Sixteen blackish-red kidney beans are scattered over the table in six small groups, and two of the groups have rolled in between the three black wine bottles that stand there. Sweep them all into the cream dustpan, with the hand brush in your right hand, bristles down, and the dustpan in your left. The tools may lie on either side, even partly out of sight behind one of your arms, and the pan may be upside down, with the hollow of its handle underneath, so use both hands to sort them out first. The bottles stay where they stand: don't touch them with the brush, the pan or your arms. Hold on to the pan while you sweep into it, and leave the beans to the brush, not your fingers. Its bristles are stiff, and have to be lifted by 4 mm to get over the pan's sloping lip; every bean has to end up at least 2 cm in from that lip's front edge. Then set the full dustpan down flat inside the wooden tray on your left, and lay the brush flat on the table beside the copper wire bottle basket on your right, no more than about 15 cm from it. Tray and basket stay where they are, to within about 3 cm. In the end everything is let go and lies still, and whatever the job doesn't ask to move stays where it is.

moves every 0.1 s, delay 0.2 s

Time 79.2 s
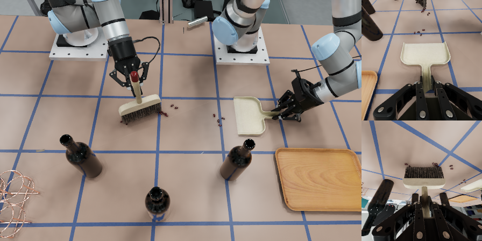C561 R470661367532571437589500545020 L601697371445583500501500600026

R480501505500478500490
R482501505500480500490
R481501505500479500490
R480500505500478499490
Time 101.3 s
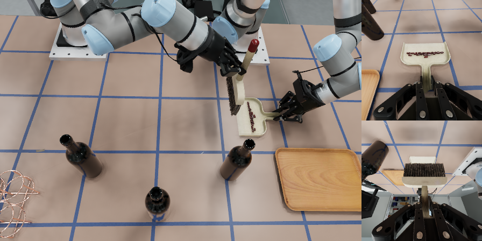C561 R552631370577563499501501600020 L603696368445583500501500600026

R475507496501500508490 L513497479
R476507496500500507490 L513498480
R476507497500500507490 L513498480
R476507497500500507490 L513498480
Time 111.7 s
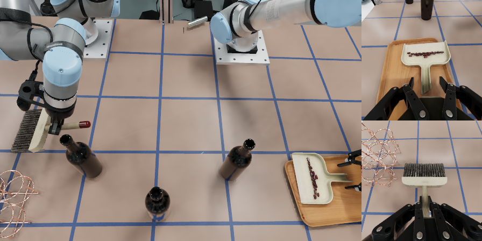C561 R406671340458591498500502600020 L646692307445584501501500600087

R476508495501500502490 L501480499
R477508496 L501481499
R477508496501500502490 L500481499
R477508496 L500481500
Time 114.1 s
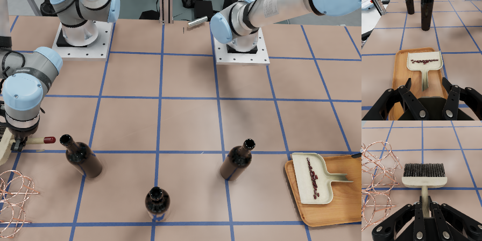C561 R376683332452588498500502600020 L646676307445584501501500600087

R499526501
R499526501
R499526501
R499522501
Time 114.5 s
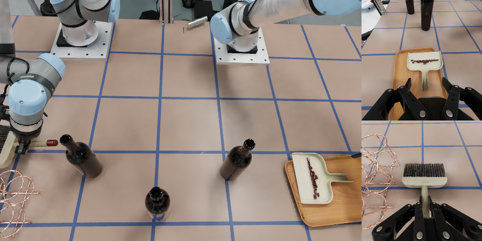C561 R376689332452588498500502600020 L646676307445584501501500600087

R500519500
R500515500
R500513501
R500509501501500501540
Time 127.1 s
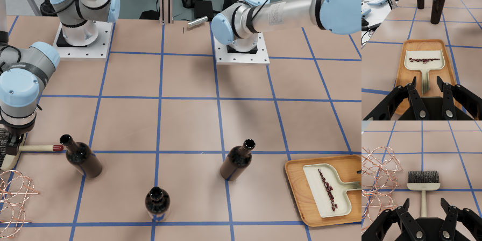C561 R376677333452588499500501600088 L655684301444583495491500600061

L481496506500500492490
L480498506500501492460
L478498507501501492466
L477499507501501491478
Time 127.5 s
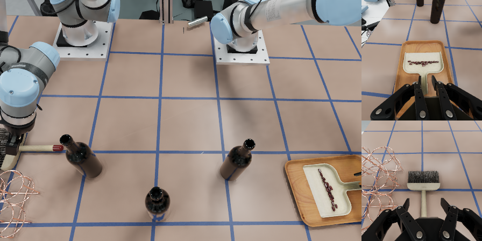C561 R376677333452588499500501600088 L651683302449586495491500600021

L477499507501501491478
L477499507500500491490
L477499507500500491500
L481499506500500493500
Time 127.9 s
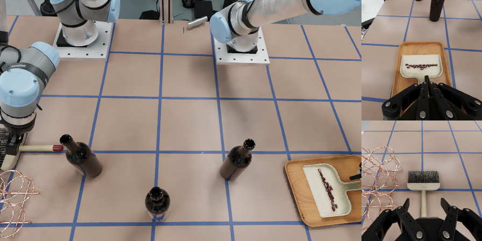C561 R376677333452588499500501600088 L645682304456590496491500600000

L481499506500501493500
L481499506500501492500
L479499507500501492500
L478499507500501491500
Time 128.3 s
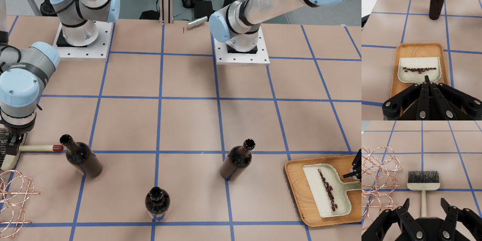C561 R376677333452588499500501600088 L640682305461592497492500600000

L477499507500500491500
L477499507500500491500
L477499507500500491500
L481499506500500492500
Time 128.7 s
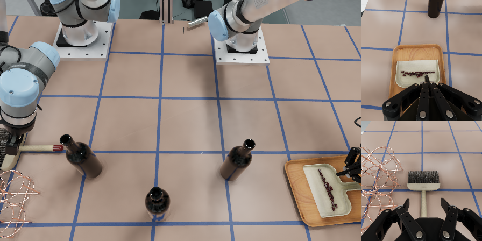C561 R376677333452588499500501600088 L636682306467594497492500600000

L481499506500501492500
L481499506500501492500
L479499507500501492500
L478499507500501492500
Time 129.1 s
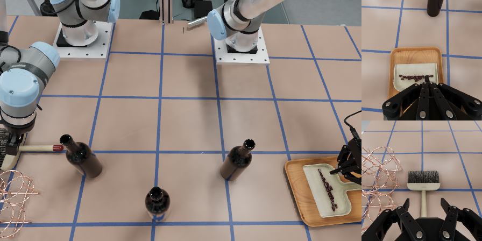C561 R376677333452588499500501600088 L630682308475597498492500600000

L477499507500500491500
L477499507500500491500
L478498507500500491500
L481499506500500493500
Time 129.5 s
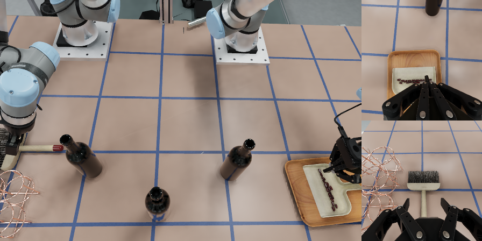C561 R376677333452588499500501600088 L626681309480598498493500600000

L483499506500501493500
L484499505500501494500
L485499505500501494500
L485499504500500494500
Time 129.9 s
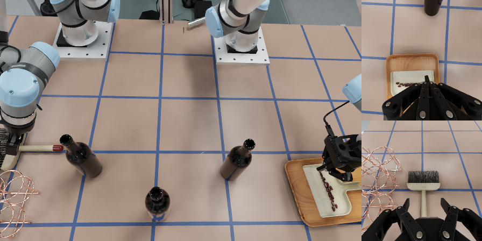C561 R376677333452588499500501600088 L621681311486599499493500600000

L486499504500500495500
L488499504500500495500
L489499503500500496500
L490499503500500496500
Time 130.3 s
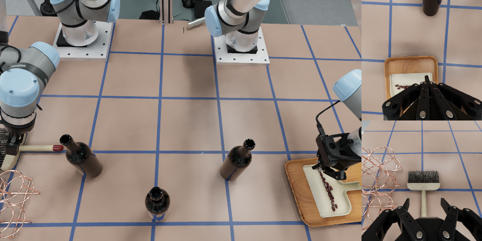C561 R376677333452588499500501600088 L618681311491600499493500600000

L491499503500500496500
L492499502500501497500
L492499502500501497500
L493500502
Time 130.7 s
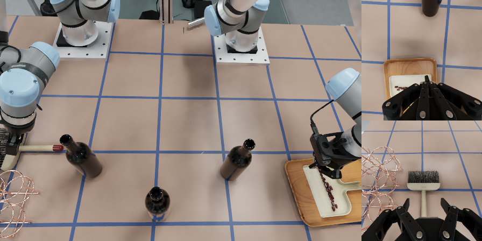C561 R376677333452588499500501600088 L615681312494600499493500600000

L494500502500500497500
L494500502
L495500501
L495500501
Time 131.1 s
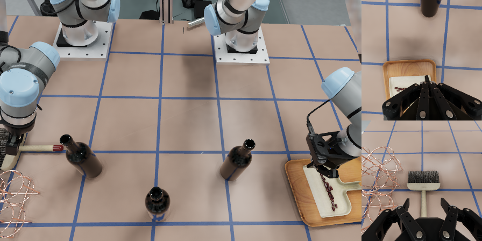C561 R376677333452588499500501600088 L614681313496600499494500600000

L495499501500500498500
L496499501
L496499501
L496500501
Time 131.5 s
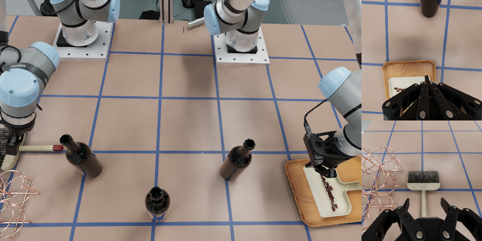C561 R376677333452588499500501600088 L613681313497600500493500600000

L496500501500501498500
L496500501
L495500501
L496500501
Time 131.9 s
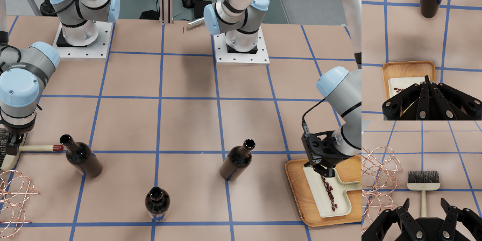C561 R376677333452588499500501600088 L612681313498600500494500600000

L496499501
L498499500
L498499500
hold
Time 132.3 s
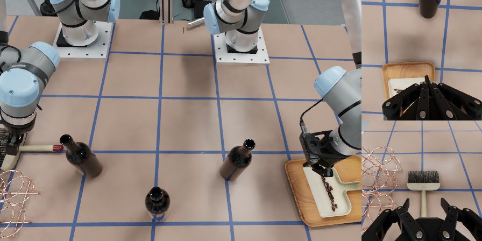C561 R376677333452588499500501600088 L611680313499600500494500600000

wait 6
L500507500
L500513500
L500518500
L500523500
L499524501
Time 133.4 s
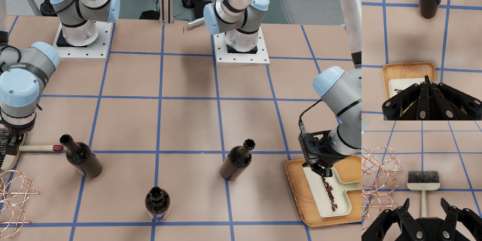C561 R376677333452588499500501600088 L611682313500600499494501600000

L499525501
L499526501
L499526500
L499527500
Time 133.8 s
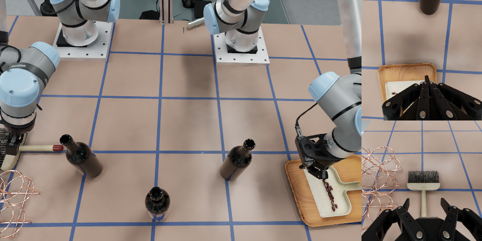C561 R376677333452588499500501600088 L610687313500600499494501600000

L499524500
L499521500
L499518501
L499515501
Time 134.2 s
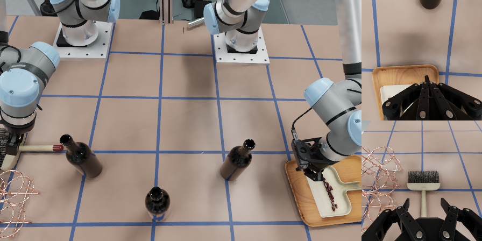C561 R376677333452588499500501600088 L610693313500600499494501600000

L500513501
L498510505
L496507509
L494505512500501499500
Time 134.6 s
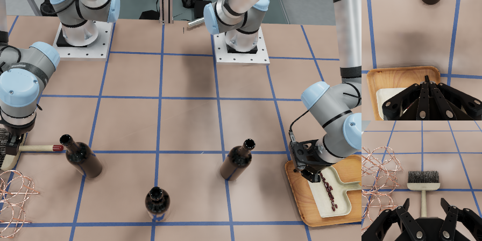C561 R376677333452588499500501600088 L610696313500600499494501600000

L492503515
L492501516
L491500517500502500500
L491500517
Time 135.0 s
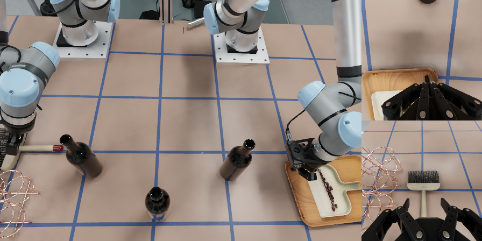C561 R376677333452588499500501600088 L609697316500600500495500600000

L491500517
L491500517
L491500517500502500500
L491500517
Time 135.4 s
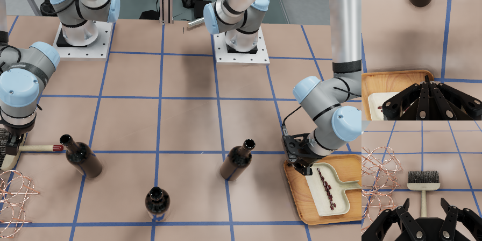C561 R376677333452588499500501600088 L606697320500600500496500600000

L491500517
L491500517500502500500
L491500517
L491501517
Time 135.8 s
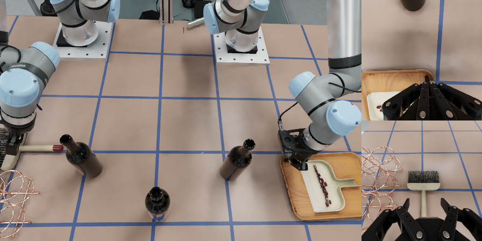C561 R376677333452588499500501600088 L604697324500600499497501600000

L491501517500502500500
L494499511
L498497504
L501486499
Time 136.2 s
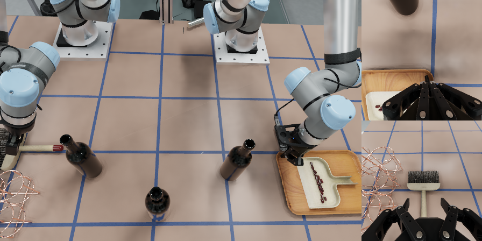C561 R376677333452588499500501600088 L602697328500600499498501600000

L502476496
L511458491
L519444487
L527433484
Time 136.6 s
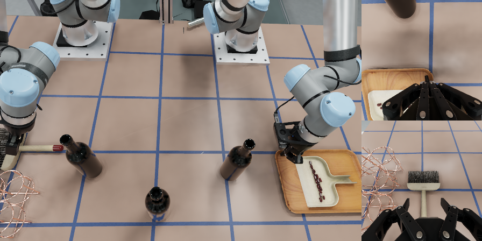C561 R376677333452588499500501600088 L602692327500600499499501600000

L532427483
L526442487
L519460491
L511477495
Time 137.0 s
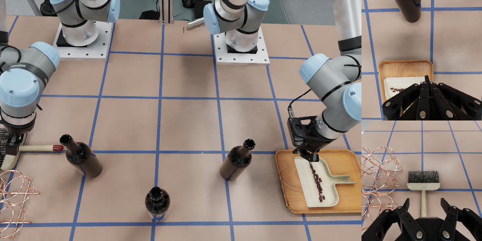C561 R376677333452588499500501600088 L608678324500600499499501600000

L506488497
L503494498
L502497499
L501498500
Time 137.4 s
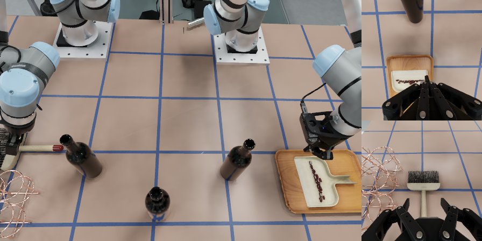C561 R376677333452588499500501600088 L611672323500600499499501600000

hold
hold
hold
hold
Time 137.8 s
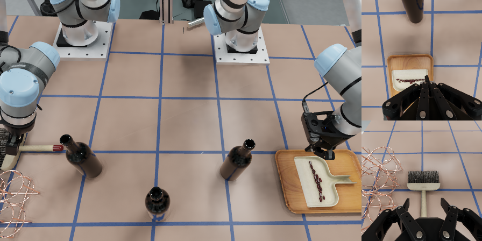C561 R376677333452588499500501600088 L611672323500600499499501600000

hold
L500501500500500500540
L500501500500500500540
L500501500500500500540
L500501500500500500540
L500501500501500500540
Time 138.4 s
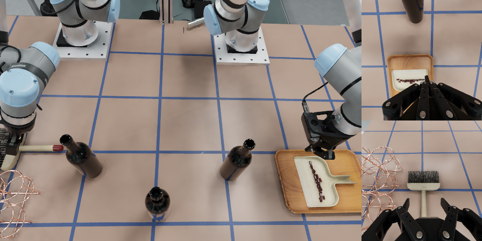C561 R376677333452588499500501600088 L611672323500600499499501600013

L500501500501500500540
L500501500501500500540
L500500500500500500540
L500500500500500500536
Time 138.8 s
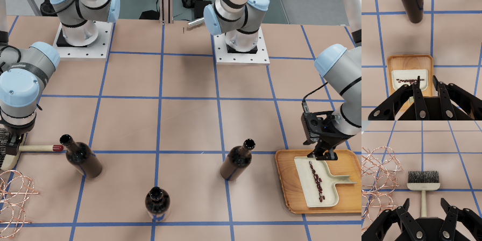C561 R376677333452588499500501600088 L611672323500600500499500600051

L500500500500500500523
L500500500500500500509
L500500500500500500507
hold
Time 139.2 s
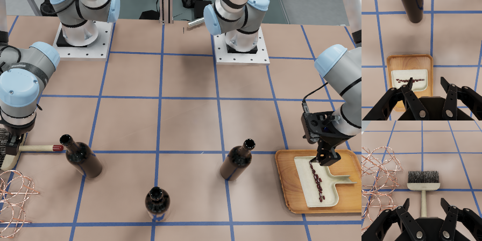C561 R376677333452588499500501600088 L611672323500600500499500600086

hold
hold
L500500500
hold
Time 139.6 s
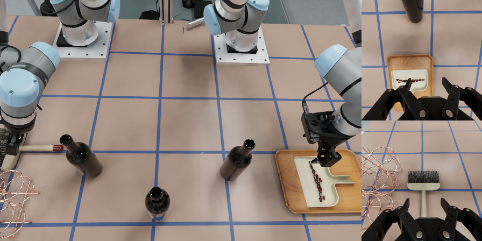C561 R376677333452588499500501600088 L611672323500600500499500600087

hold
hold
hold
hold
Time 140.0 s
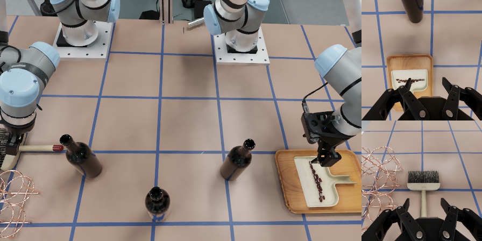C561 R376677333452588499500501600088 L611672323500600500499500600087

hold
hold
hold
hold
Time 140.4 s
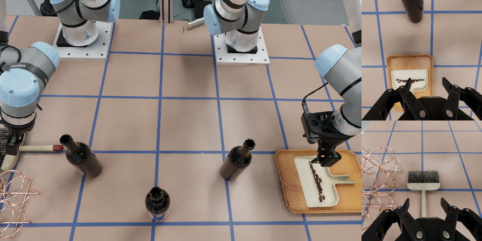C561 R376677333452588499500501600088 L611672323500600500499500600087

hold
hold
hold
hold
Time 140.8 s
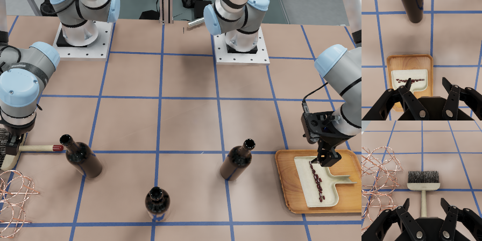C561 R376677333452588499500501600088 L611672323500600500499500600087

done
